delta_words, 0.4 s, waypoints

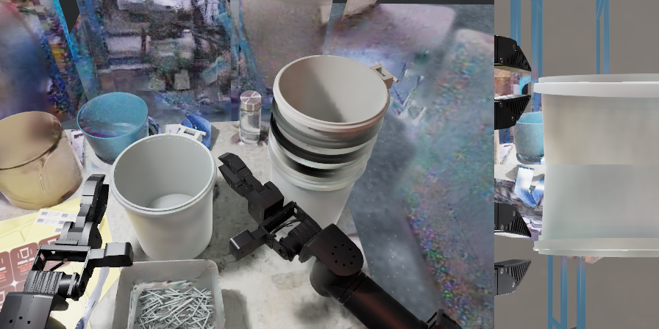R -34 717 634, -61 0 79, 0 -100 0, 30. L -310 716 567, 1 0 100, -1 100 0, 31. Camera 975, 2 75 66, 100 -2 0

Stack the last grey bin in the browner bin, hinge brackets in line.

R left 14 down 3 away 1 tipaway 0 open 1 L right 11 down 3 away 6 tipaway 0 open 1
